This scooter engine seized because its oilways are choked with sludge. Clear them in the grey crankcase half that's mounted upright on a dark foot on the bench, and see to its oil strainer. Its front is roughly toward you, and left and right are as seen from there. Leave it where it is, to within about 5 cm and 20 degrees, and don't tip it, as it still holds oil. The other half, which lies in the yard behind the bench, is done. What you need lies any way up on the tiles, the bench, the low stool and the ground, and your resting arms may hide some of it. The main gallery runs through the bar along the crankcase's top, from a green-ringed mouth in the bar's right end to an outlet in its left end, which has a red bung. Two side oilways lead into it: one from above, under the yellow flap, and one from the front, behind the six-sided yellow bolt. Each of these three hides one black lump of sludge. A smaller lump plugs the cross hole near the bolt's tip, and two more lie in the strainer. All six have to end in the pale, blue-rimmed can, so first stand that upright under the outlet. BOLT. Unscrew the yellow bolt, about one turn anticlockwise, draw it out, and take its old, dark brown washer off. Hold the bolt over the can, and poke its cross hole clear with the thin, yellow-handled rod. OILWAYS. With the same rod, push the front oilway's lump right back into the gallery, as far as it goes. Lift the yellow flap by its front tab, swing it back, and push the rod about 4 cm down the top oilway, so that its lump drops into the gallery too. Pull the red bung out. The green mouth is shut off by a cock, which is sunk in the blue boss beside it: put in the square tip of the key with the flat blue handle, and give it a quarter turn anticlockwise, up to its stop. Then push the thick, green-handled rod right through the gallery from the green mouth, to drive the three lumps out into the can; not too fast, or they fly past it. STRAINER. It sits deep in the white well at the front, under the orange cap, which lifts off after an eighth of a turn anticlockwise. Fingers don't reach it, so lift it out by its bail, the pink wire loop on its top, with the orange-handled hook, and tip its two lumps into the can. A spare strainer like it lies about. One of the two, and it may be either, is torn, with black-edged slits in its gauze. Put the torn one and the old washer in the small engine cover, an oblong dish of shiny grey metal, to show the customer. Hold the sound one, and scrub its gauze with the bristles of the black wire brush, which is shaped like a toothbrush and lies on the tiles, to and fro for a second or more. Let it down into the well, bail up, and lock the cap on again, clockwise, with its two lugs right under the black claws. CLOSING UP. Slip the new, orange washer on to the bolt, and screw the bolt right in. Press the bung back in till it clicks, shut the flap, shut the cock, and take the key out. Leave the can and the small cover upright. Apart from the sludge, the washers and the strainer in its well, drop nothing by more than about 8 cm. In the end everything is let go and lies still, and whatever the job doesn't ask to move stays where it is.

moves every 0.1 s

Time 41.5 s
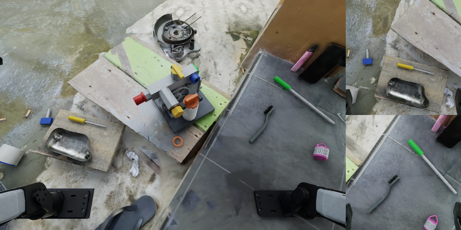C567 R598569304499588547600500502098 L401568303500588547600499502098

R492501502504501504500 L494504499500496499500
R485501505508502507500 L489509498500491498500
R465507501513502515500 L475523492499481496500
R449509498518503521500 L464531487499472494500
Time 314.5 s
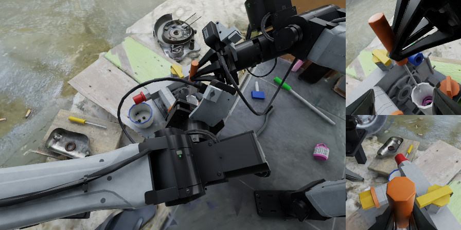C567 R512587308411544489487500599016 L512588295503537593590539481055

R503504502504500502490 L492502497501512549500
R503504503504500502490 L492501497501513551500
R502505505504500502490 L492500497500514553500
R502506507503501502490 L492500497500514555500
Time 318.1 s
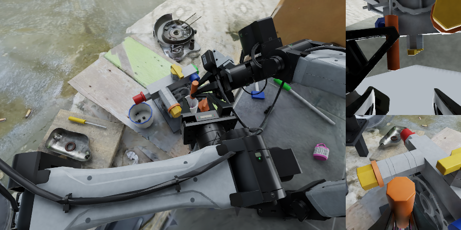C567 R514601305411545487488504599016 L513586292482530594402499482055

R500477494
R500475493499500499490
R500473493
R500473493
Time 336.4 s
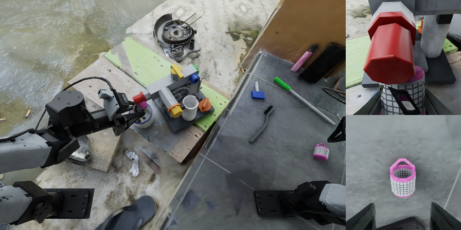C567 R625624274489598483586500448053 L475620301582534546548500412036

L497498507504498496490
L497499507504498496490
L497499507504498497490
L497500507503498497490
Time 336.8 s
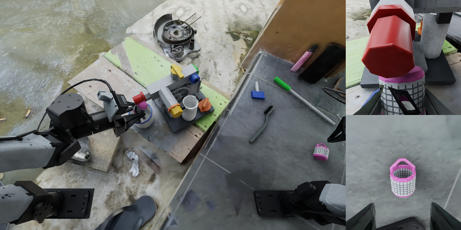C567 R625624274489598483586500448053 L475621301583531546548499412036

L496502506502498497490
L496504506502498497490
L496503506502498498490
L497500506502498499490
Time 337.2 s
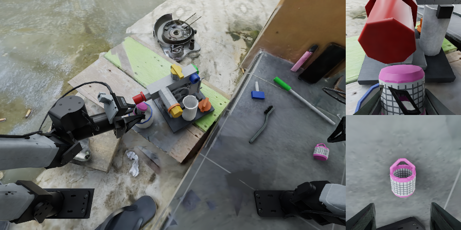C567 R625624274489598483586500448053 L475623300584531545548497413036

L497496507503498499490
L497497507503497499490
L497497507503497499490
L497497507503497499490
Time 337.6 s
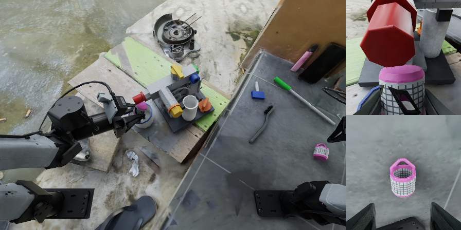C567 R625624274489598483586500448053 L475622301584529546548498413036

L497499507502498500490
L497501505
L498501504
L499500503
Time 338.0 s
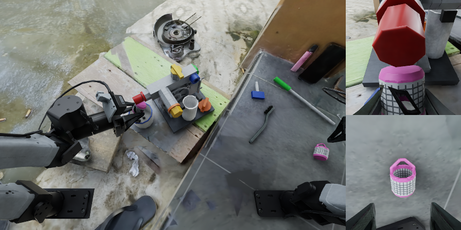C567 R625624274489598483586500448053 L474622302583529547550498413036

L500500502
hold
hold
hold
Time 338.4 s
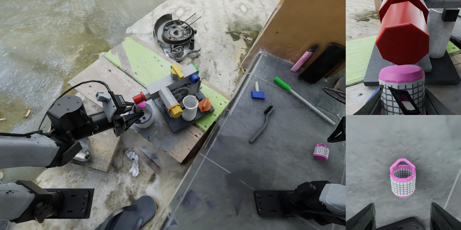C567 R625624274489598483586500448053 L474622302583529548550499414036

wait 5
L497503493497502501490
L493507486494504502490
L486506480492504502490
L481504474491505502490
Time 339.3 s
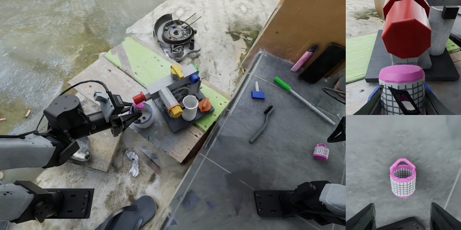C567 R625624274489598482586500448053 L472622301583530547550498413036

L479505469490505502490
L480509466488506502490
L480514456485510503490
L479517447482513503490
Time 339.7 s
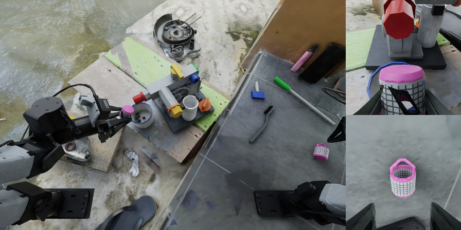C567 R625624274489598482586500448053 L465620295584533543548494412036

L467510446488515509490
L456505448493516514490
L443518450489518528490
L436532448483521541490
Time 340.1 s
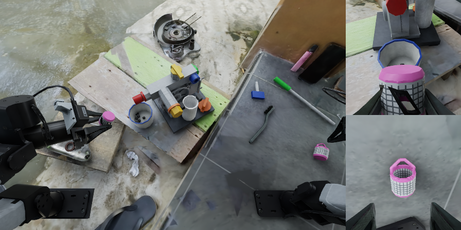C567 R625624274489598482586500448053 L450617289580545540543504410036

L427541441475526549490
L418544433469529555490
L411540441472530558490
L411532451477532557490
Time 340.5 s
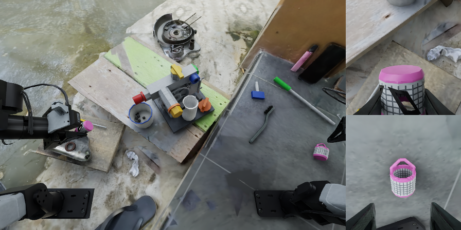C567 R625624274489598482586500448053 L427627285550584520528506404036

L423526464483530550490
L433521477488525543490
R500500499 L455522488493517528490
R501500498 L473524497498511516490
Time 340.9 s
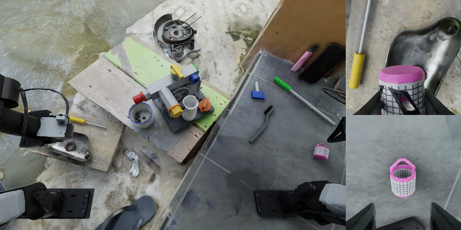C567 R625624274489598482586500448053 L409634283517598507505506400036

R503509500495499501500 L493525496498506504490
R505519502491499503500 L506526490497503497490
R505531503488498505500 L510525485495501495490
R506537506489498505500 L510524484494500494490
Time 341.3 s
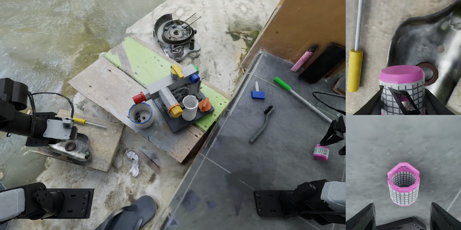C567 R624632272482594470586501449053 L406642285512599508500508400036

R506531505495499502500 L510524483494500494490
R505526503 L510525482493500494490
R503515501502500497500 L510524479493499494490
R502510499501500498500 L510522479492499495490
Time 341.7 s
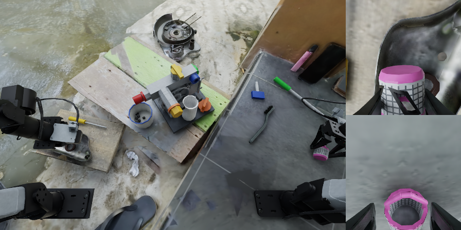C567 R623639272479591466586501450053 L407649283513599506499506400036

R504505502 L510517478492499495490
R505503503 L510514478492499495490
R504503502 L510509479492499495490
R504502501 L510506479492499495490
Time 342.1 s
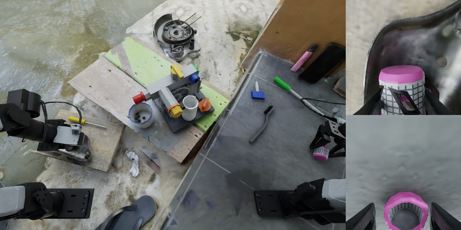C567 R623640272479592467586501450053 L407652283513599505499505400036

R503502501 L510504480493499495490
R503502501 L510503480493499495490
R503502501 L510503479492499495490
R502501500 L510503479492499495490
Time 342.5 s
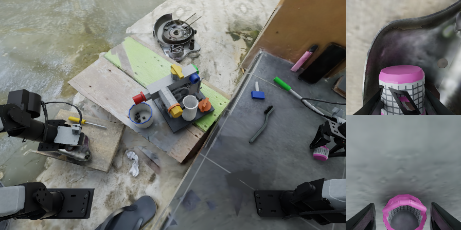C567 R624640272480592467586501450053 L407652282514599505500505400036

L509502480492499495490
L508501484494499496490
L505501490496499497490
L503500494
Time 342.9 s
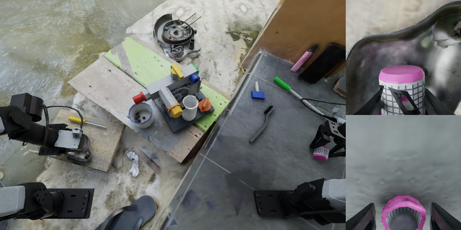C567 R624640272480592467586500450053 L409653278518598499500499400036

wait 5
L499500502
L499500502
L499500502
L499500502
L499500502
L499500502
L499500502
hold
hold
hold
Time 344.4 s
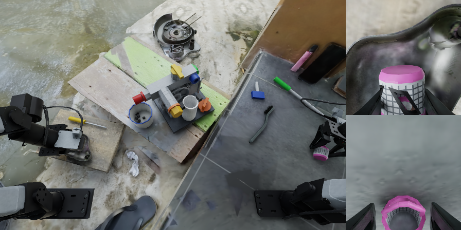C567 R624640272480592467586500450053 L409653278518598499501499400036

hold
hold
hold
R500500500500500500460 L500500500500501500515
R500500500500500500460 L500500500500501500515
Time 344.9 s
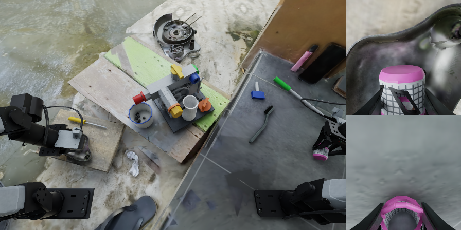C567 R624640272481592467586500450035 L409653278518598499501499400042

R500500500500500500465 L500500500500501500514
R500500500500500500466
R500500500500500500466
hold
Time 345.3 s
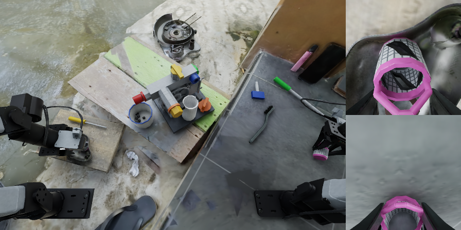C567 R624640272480592467586500450035 L409653278518598499500499400049

L501499496498500500500
L501499492496500500500
L503493487494500499500
L503486482492500498500
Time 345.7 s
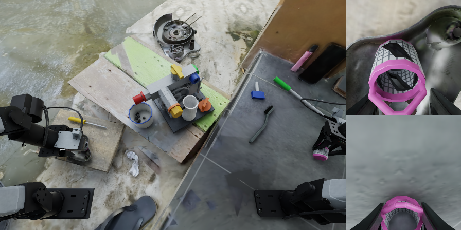C567 R624640272480592467586500450035 L410652276519598497500497400049

L503479484492500499500
L502473486493500499500
L502472491495500499500
L502472494497499499500
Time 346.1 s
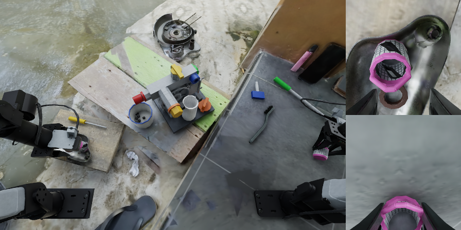C567 R624640272480592467586500450035 L410645275519598494500494400049

L505473498499498498500
L509474501501496498500
L517479504504493496500
L523483507505490494500
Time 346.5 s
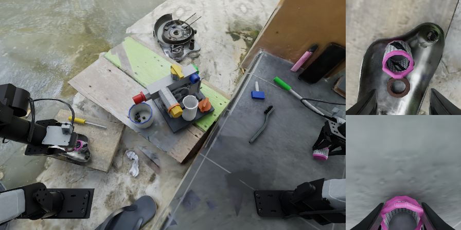C567 R624640272480592467586500450035 L411639276520598498503497400049

L537486507506487491500
L547489505506483489500
L560490503507480488500
L566490503508476486500
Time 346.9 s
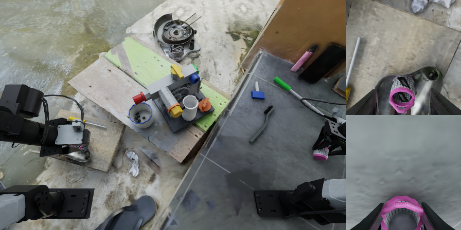C567 R624640272480592467586500450035 L426635277527596509513506401049

L571487506510474485500
L572485509512472483500
L575481511512472481491
L575479513512472480491
